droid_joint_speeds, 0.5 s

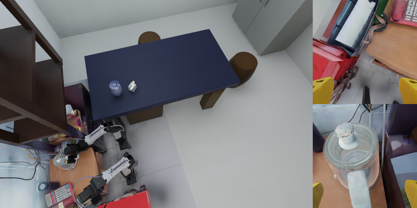R joints 14 82 60 -16 14 9, 416 -89 205, 79 -5 -61, -5 -100 1, 93. L joints 25 70 92 -82 0 0, 232 258 319, 46 21 -86, 43 -90 0, 70. Camera -202 286 1568, -12 -40 -91, -96 29 0

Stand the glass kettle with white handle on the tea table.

[-0.02, 0.15, 0.06, 0.09, -0.02, 0.00, 0.00, 0.00, 0.00, 0.00, 0.00, 0.00, 0.00, 0.24]
